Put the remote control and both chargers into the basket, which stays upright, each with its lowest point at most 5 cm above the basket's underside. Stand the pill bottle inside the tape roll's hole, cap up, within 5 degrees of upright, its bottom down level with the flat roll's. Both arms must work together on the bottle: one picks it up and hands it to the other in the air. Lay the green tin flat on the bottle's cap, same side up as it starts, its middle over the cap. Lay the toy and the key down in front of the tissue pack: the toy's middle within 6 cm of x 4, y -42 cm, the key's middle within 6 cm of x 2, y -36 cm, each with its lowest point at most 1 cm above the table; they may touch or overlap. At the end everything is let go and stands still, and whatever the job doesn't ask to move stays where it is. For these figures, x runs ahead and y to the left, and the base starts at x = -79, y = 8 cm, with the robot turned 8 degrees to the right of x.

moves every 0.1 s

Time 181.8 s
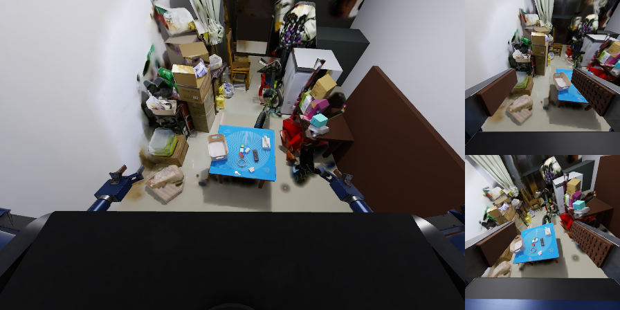C557 R614657334501537593594532487076 L388657335503536593600498498075 E500558

R497505501498499497500 L501506501498503501500 B500500502
R496510502497498492500 L506510502497506501500
R495511503497498492500 L506511502497506501500
R495511503497498493500 L506510502497505501500
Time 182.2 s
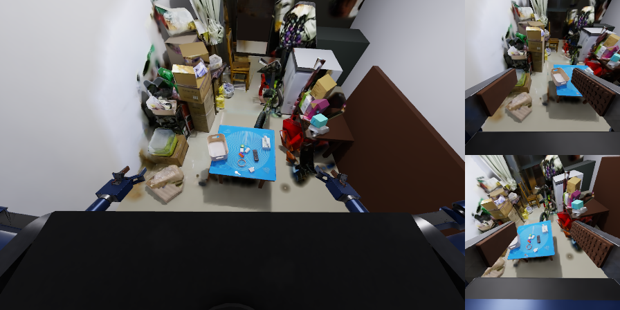C557 R612661334502541591597522488076 L390662336508540591600499491075 E500558

R495510503497498493500 L505510502497505501500
R495511503497497492500 L506511502497506501500
R495511503497497492500 L506511502497506501500
R496510502497497492500 L506510502497506501500
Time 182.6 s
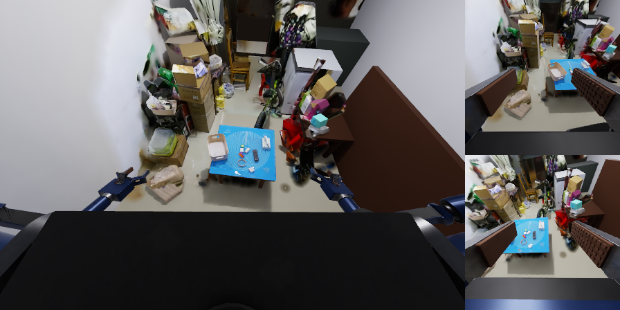C557 R609666335503546589599511491076 L391668336515546588599501483075 E500558

R495510503496497492500 L506510502497506501500
R495511503496497492500 L506511502497506500500
R495511503497496492500 L506511503497506500500
R496511503497496492500 L505511502497505501500
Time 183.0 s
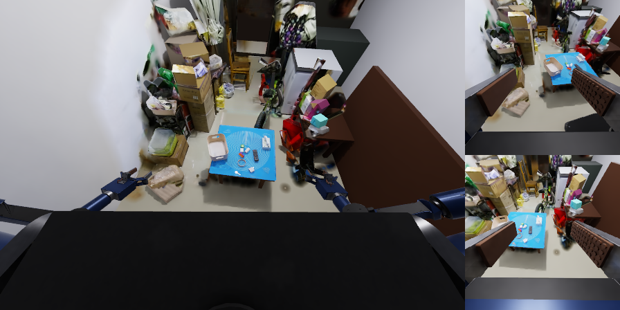C557 R606671336504551586600498496076 L392673337522551583597501475075 E500558

R496510503496497492500 L506510502497505501500
R495511503496496492500 L507511502496506500500
R495511504496496492500 L506511503497506500500
R496510503496496492500 L506510503498505500500
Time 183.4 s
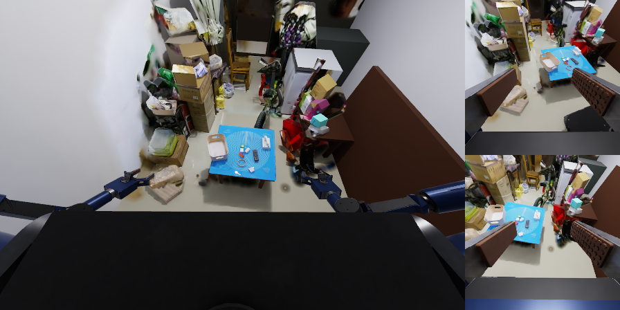C557 R603677337506556583599487502076 L393679338527556579595500467075 E500558

R495510503497496493500 L507511502497505500500
R496511503497496492500 L507511502496506500500
R495511503496495492500 L506511502496506500500
R495511503496496493500 L506510502497505500500
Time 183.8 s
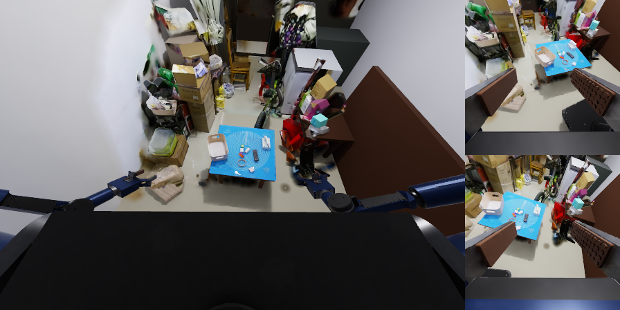C557 R600682337507560580597476510076 L394684338533561573592498460075 E500558

R496511504496496492500 L507511502497505500500
R495511504496495492500 L507512502497505500500
R496510504496495492500 L507511502496505499500
R497510503496495493500 L507510501496505499500
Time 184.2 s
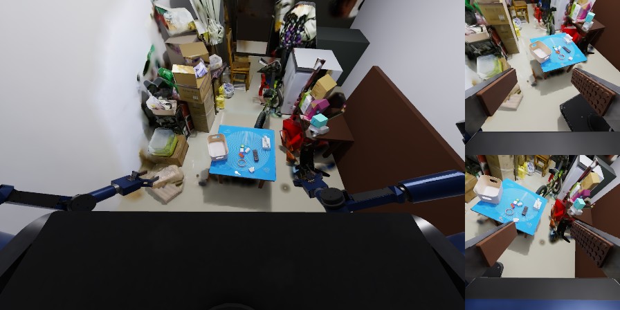C557 R598687338508565576592466519076 L396690339538565566589495454075 E500558

R495510503497495493500 L506510502497505500500
R496511503496495492500 L507512502496505500500
R495512503496495493500 L507512502496505500500
R496510504497496493500 L507511502497505500500
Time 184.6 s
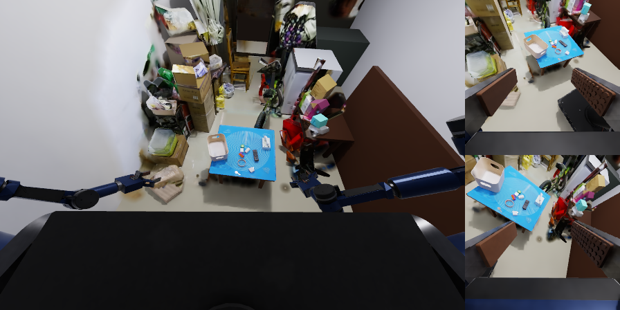C557 R595692339510568572587458528076 L397695340541569559586492449075 E500558

R496511503496496493500 L507511501496504500500
R496511504495495493500 L507511501495504500500
R496511504495494492500 L508511502496505500500
R496510504496495493500 L507511502496505500500
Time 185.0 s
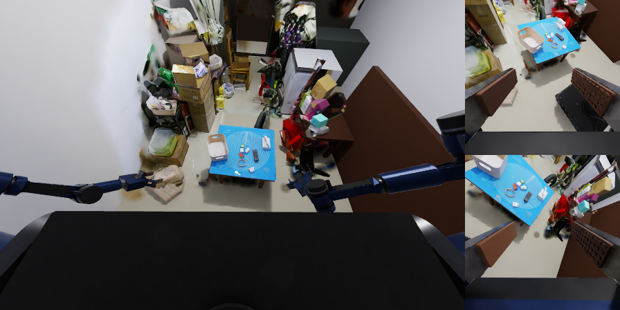C557 R592697340512572568579452538076 L398701340544573552583489445075 E500558

R496510503496495494500 L507511502495504500500
R496511503496495493500 L507512502496504501500
R496512504496495493500 L508512501496504501500
R495511503496495493500 L508511501495503501500
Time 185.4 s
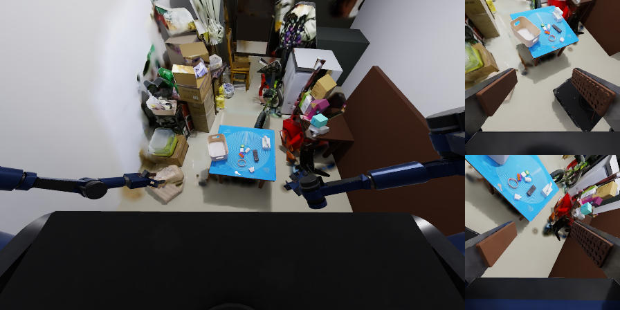C557 R590702341514576564571447547076 L399706341545578543580486442075 E500558

R496510503495495493500 L507511502496503502500
R495511503495495494500 L508511502496503502500
R496511505495495493500 L508512501495503501500
R496511504495495493500 L507511502495503501500
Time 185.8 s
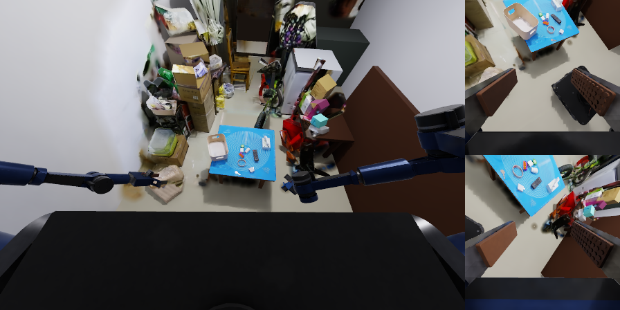C557 R587707342517579558561445557076 L400712341544583536579483441075 E500558

R496510504496495494500 L507511501496504503500
R496511503495495494500 L508512502496503503500
R496512503494495494500 L508512502495502503500
R496510504495495494500 L508511501496503503500
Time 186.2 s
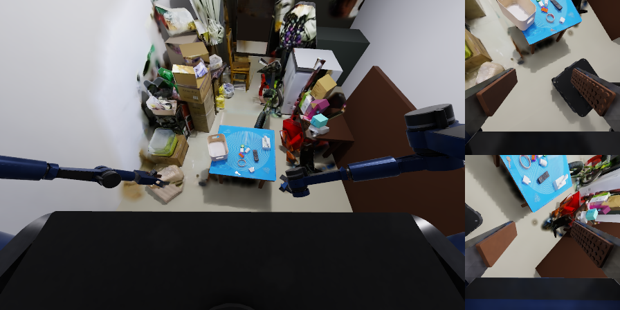C557 R584712342520582553551445566076 L401717342540587528578483440075 E500558

R497510504495496494500 L508511502497503503500
R496512503494495494500 L508512501496502504500
R496511504494495494500 L508512501496502505500
R496510504495496494500 L508511501497503504500
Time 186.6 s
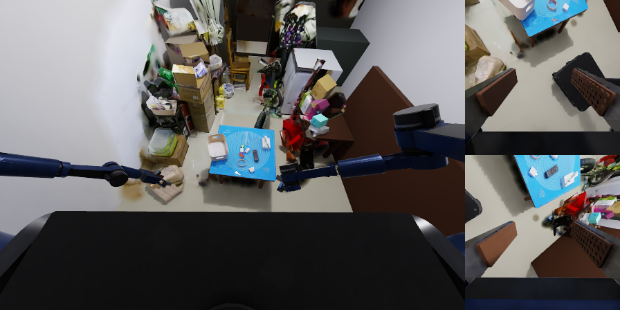C557 R582717343523585547542448574076 L402723343535591521578484439075 E500558

R496511504495496494500 L508511501497503504500
R496511503494496495500 L508512502496502505500
R496511503494496495500 L508512502496502505500
R496511504495496495500 L508511502497502504500
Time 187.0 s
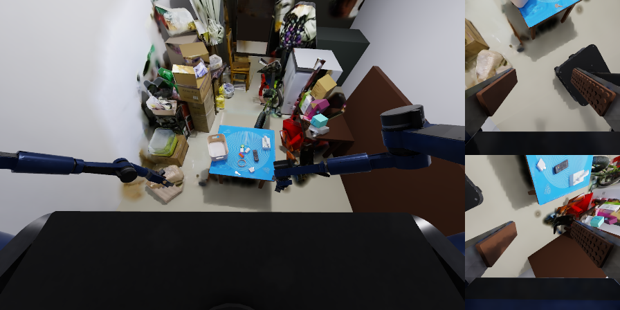C557 R579722344527587541533452581076 L403728343528595515578486439075 E500558

R496511503495497495500 L508512501497502504500
R496511503495498495500 L508513501497502505500
R495511504495498495500 L509512502497502506500
R495511503495497496500 L508511501497502505500
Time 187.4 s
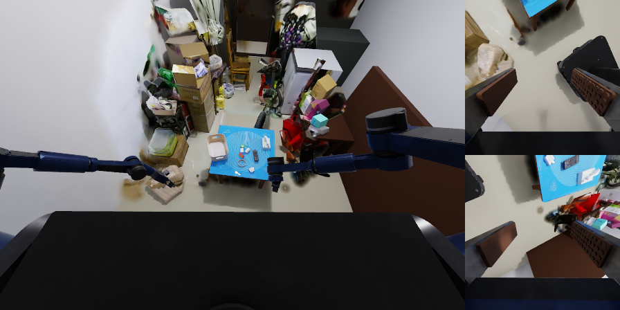C557 R576727345532588534526457586076 L404734344519598509578490439075 E500558

R497511503495499496500 L508511501497502505500
R497511503495500495500 L508512501497501506500
R495511504496500494500 L510513502497501506500
R497513504496499496500 L507514503497501506500
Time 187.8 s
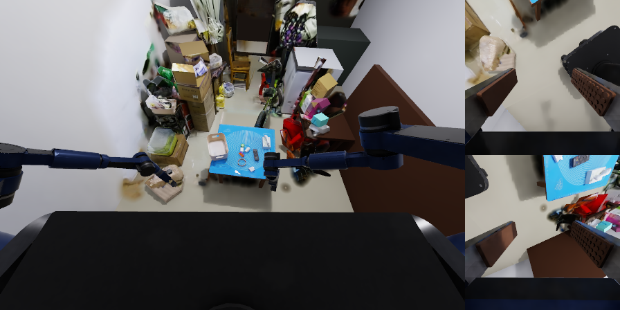C557 R570727348534589529522463590076 L401735345509599504580495440075 E500558

R499509504498501495500 L507508501499501503500
R498510504500501496500 L506509502
R495514504 L506513502
R496515504 L507515502
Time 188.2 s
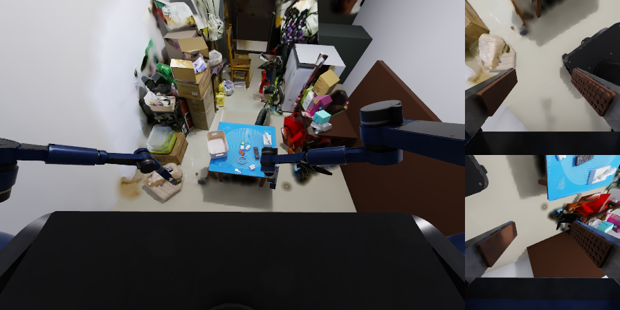C557 R571719349537589527522463590076 L406726347508600503579496439075 E500558

R496514505 L506514502
R496514505 L506514502
R496514504 L506515502
R496514504 L506515502
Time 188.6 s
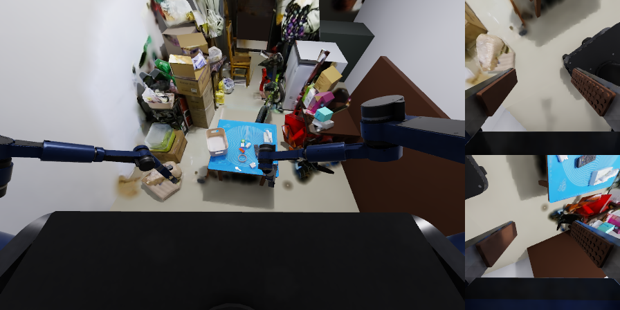C557 R567713346538588527522463590076 L406722345508600503579496439075 E500558

R497513505 L506514502
R497513505 L506514502
R496514504 L506515502
R496514504 L506515502
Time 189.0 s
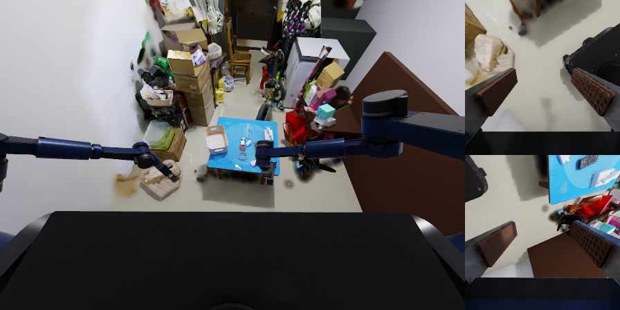C557 R563709344538588527522463590076 L406718342508600504579496439075 E500558

R497513504 L506514502
R497513504 L506514501
R496514504 L506514502
R496515505 L506515502
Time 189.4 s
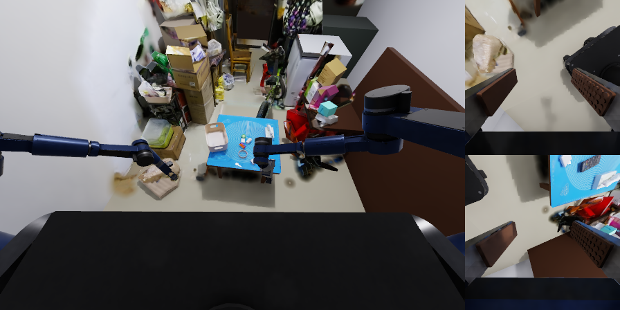C557 R562703349538588527522463590076 L409713348508600504579496439075 E500558

R497513505 L506514502
R497513504 L506514502
R496514504 L506514502
R496514504 L506515502
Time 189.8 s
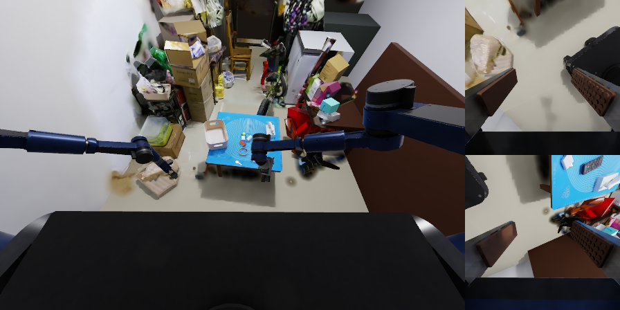C557 R559700353538588527522463590076 L410710351508600504579496439075 E500558

R496513505 L506514501
R496513505500500499476 L506514502500501500479
R496514505500500499476 L506514502500501500479
R496514505501500499484 L506515502500501499486
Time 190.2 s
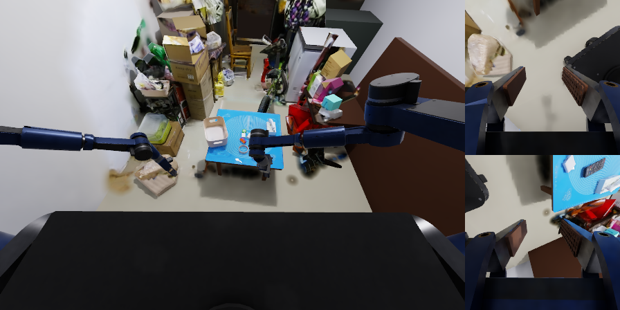C557 R556691355538588527522463590051 L411701352508600503579496439053 E500558

R497513504 L506514502
R496514504 L505514502
R495514505 L506515502
R496514505 L506515502
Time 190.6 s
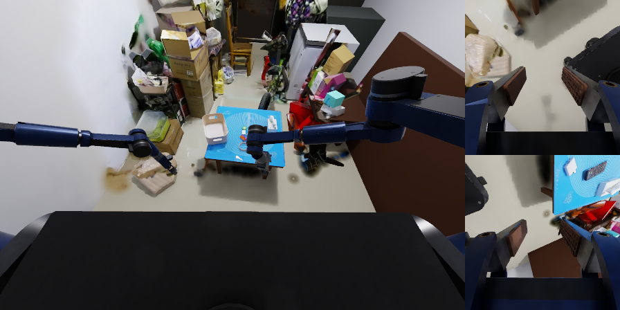C557 R553690354538588528522462590051 L411701351508600503579495439054 E500558

R496514504 L506514502
R496514504 L506514502
R496514505 L505514502
R495514505 L505515502
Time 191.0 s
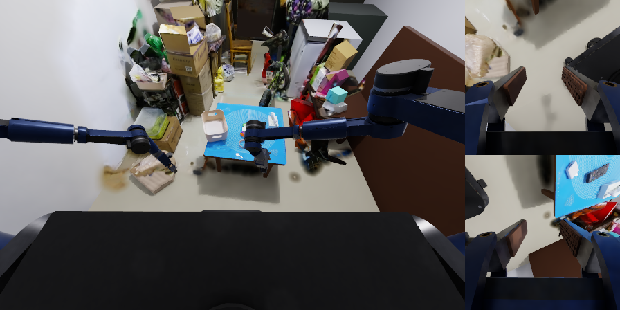C558 R551687351538588527523462590051 L414698350508600503579495438054 E500558

R495513504 L506514502
R496513504 L506514502
R495514505 L506514502
R495514505 L506514502
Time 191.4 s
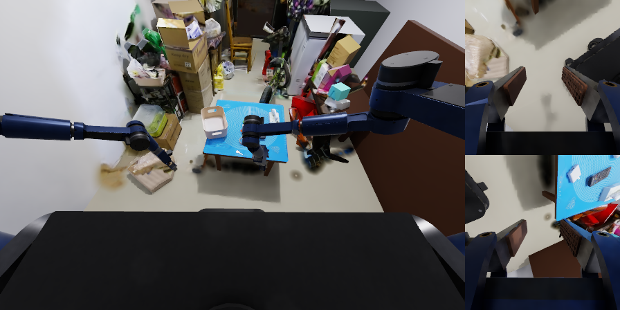C557 R547678354537588528521462590051 L414690350508600503580495440054 E500558

R496513505 L505514502
R498509504 L504509501
R518491503 L503491510
R537476503 L503476521
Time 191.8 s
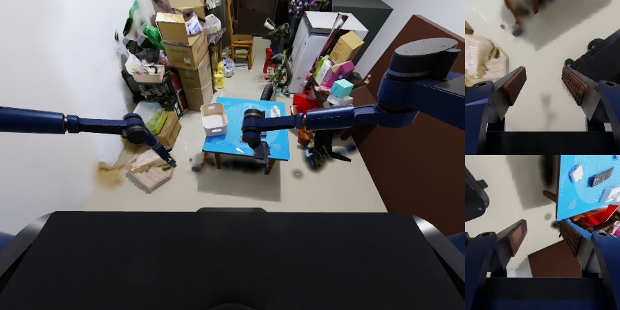C557 R551674350538588528520463591051 L415686349508600502579495439054 E500558

R527484505 L503483515
R510497504 L503496504
R503500502 L502500500
R502500502 L502500500
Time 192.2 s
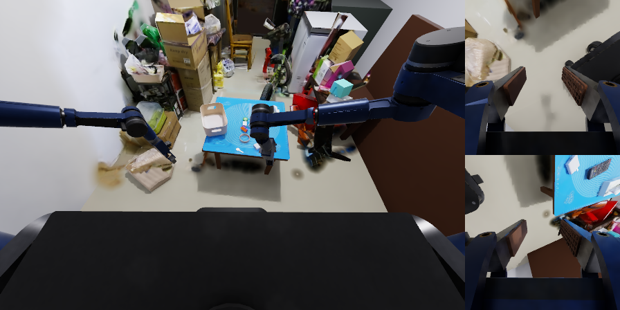C557 R555671351539588528521462590051 L416682352509600503579495439054 E500558

R502501502 L502501500
R502501502 L503501500
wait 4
B505501502
B510502503
B514503503
B517504504
B518505504
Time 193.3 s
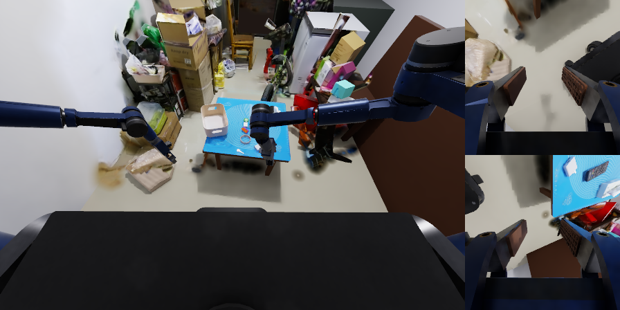C557 R558666356539588528521462590051 L419677358509600503579495439054 E500558

B518505504
B519505504
B519505504
B519505505
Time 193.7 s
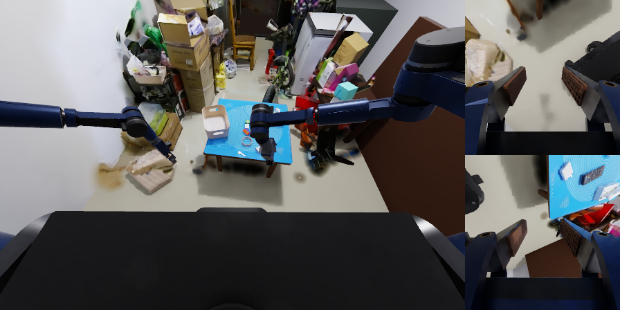C558 R551673354539588527522462590051 L412685358509600503578495438054 E500558

B518505505
B518505505
B518505504
B518505504
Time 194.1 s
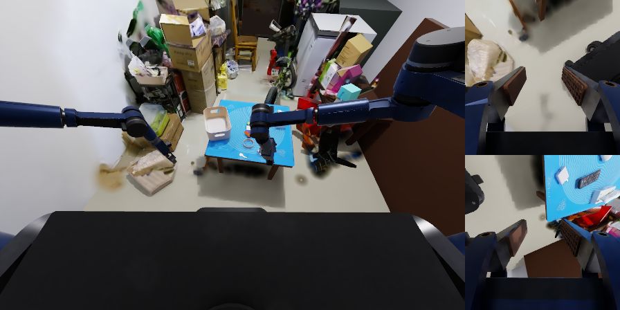C557 R554665358538588528520462590051 L415676358509600503579495439054 E500558

B519505504
B519505504
B519505505
B518505505
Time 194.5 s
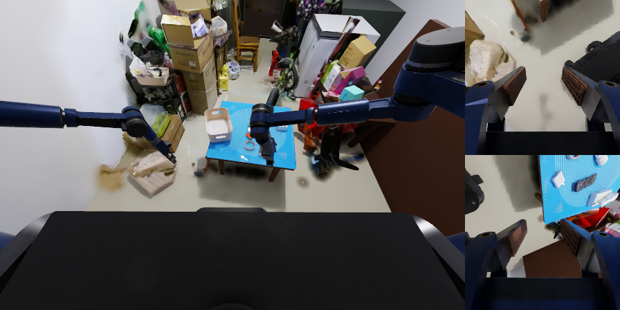C556 R555665357539588528521462590051 L416676358509600503579495439054 E500558

B518504504
B518504504
B518504504
B519505504
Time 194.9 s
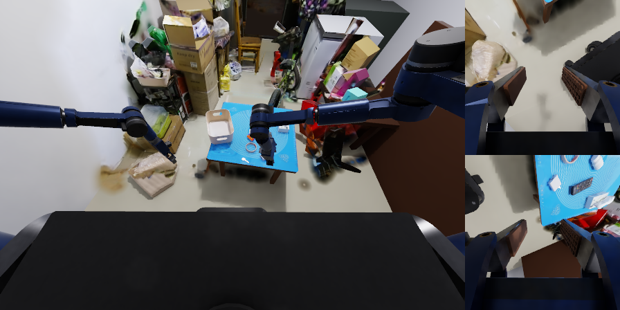C558 R557669350539588528521462590051 L418680352509600503579495439054 E500558

B519505504
B519505505
B518505505
B518505504
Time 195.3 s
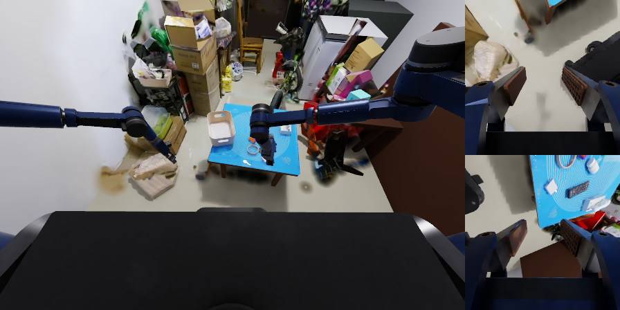C557 R557668354539588528521462590051 L417679357509600503579495438054 E500558

B518505504
B518505504
B519505505
B519505504
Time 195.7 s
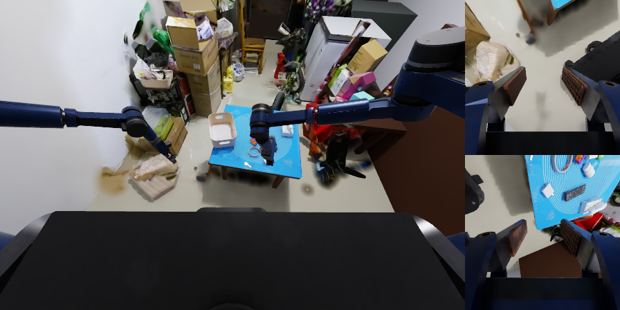C556 R553665357539588528521462590051 L414677358509600503579495439054 E500558

B519505505
B519505505
B518505504
B518505504
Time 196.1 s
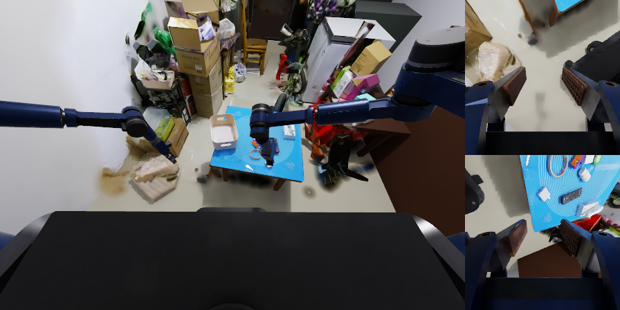C557 R557668355538588528520462590051 L418680355509600503580495440054 E500558

B518505504
B518505505
B519505505
B519504504
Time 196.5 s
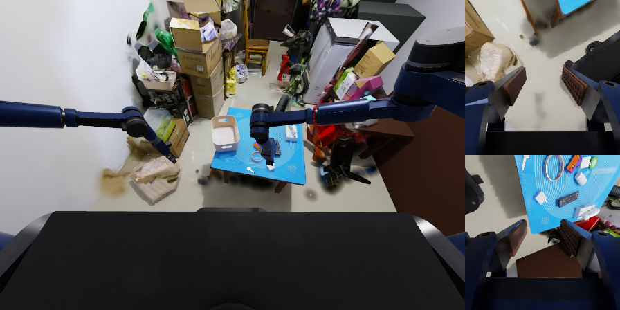C557 R554668352538588528520462590051 L415679353509600503579495439054 E500558

B519504504
B518504504
B518505504
B518505504
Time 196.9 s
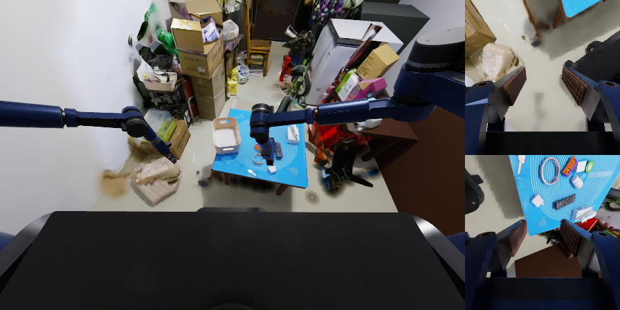C557 R554668355539588528521462590051 L415680357509600503579495439054 E500558

B518505505
B519505505
B519505505
B519505504
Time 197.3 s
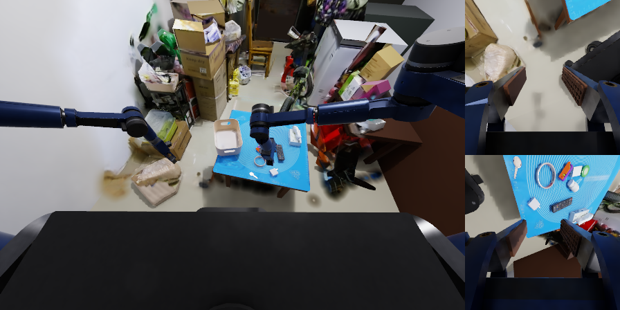C557 R556666353539588528521462590051 L417678354509600503579495439054 E500558

B519505504
B518505504
B518505504
B518505505
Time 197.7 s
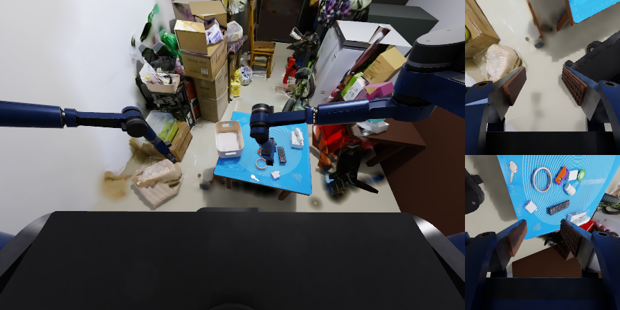C557 R556670361538588528520462590051 L416682362509600503579495439054 E500558

B518505505
B519505504
B519505504
B519505504
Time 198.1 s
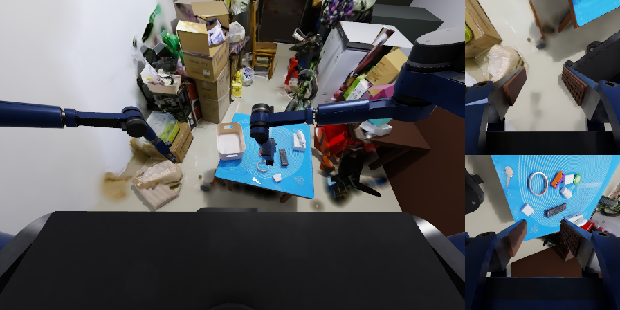C557 R555665356539588528521462590051 L416677358509600503579495439054 E500558

B519505504
B518504504
B518504505
B518504505
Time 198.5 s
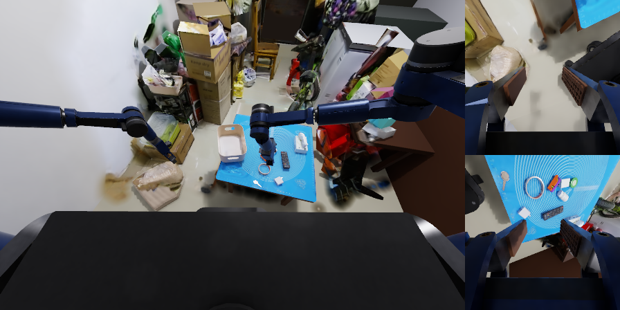C557 R555666354539588528521462590051 L416677356509600503579495439054 E500558

B519505505
B519505504
B519505504
B519505504
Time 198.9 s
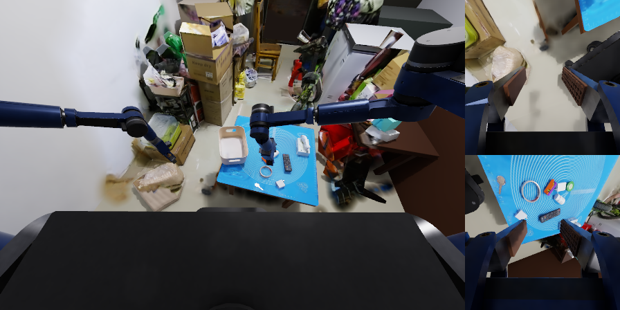C557 R555669358539588528521462590051 L415680360509600503579495439054 E500558

B518505504
B518505505
B518505505
B519505505
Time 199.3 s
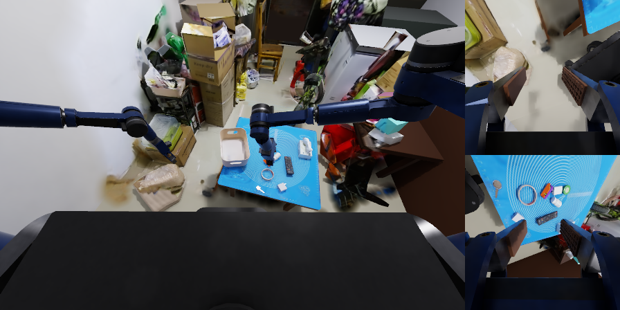C557 R559666355539588528521462590051 L419677357509600503579495439054 E500558

B519505504
B519505504
B519505504
B518505504
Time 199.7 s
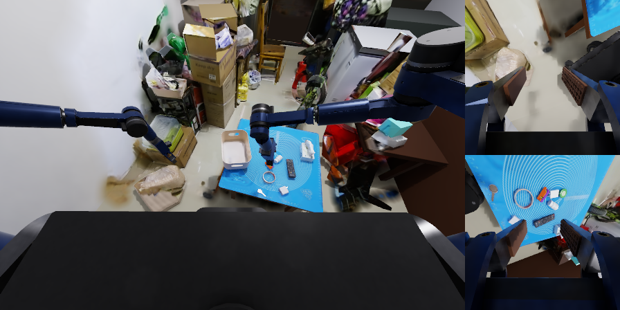C557 R554668355539588527522462590051 L415680359509600503578495438054 E500558

B518504504
B518504505
B519504505
B519505504
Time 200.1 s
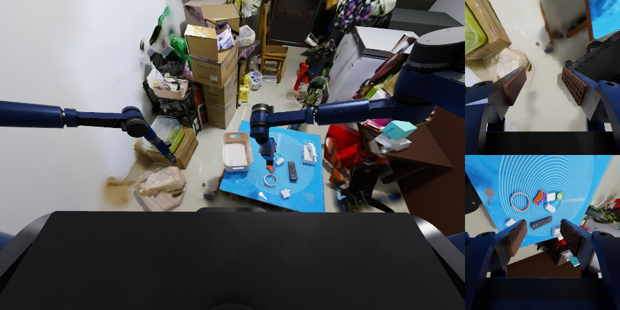C557 R555664359539588528521462590051 L416676360509600503579495439054 E500558

B519505504
B519505504
B518505505
B518505505
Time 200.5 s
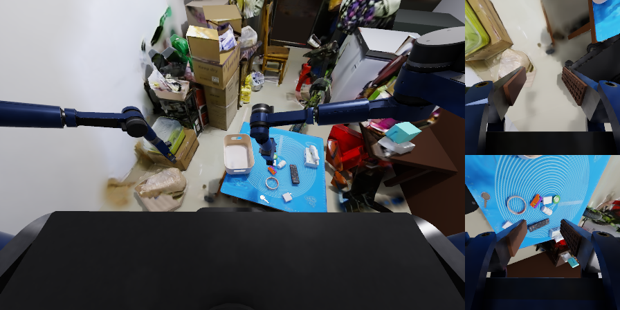C557 R552668361539588528521462590051 L413679363509600503579495439054 E500558

B518505504
B519505504
B519505504
B519505505
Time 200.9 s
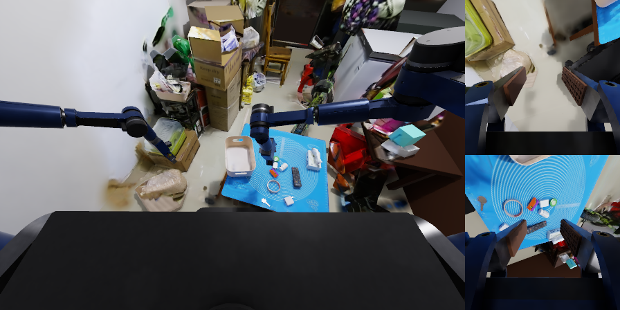C557 R557668357539588528521462590051 L417680359509600503579495439054 E500558

B519505505
B518504504
B518504504
B518504504
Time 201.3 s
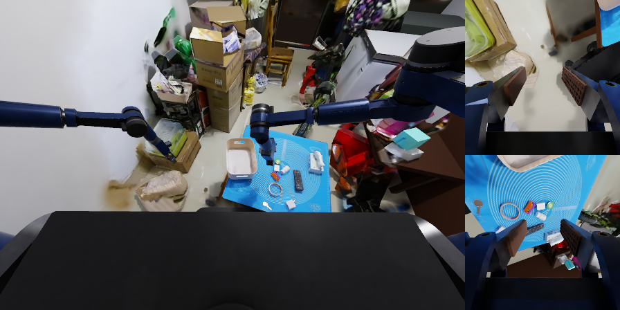C558 R555669353539588528521462590051 L416680355509600503579495438054 E500558

B519505504
B519505505
B519505505
B519505505
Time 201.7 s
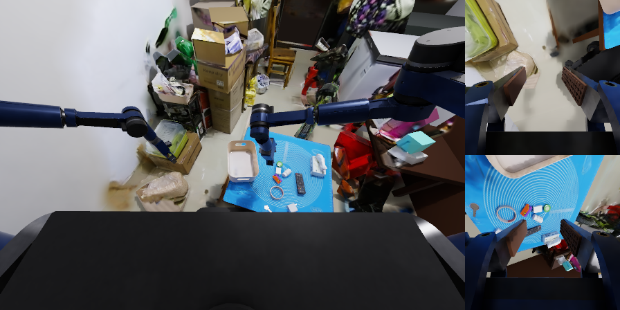C558 R552668356539588528521462590051 L413679357509600503579495439054 E500558

B519505504
B514504503
B509503502
hold
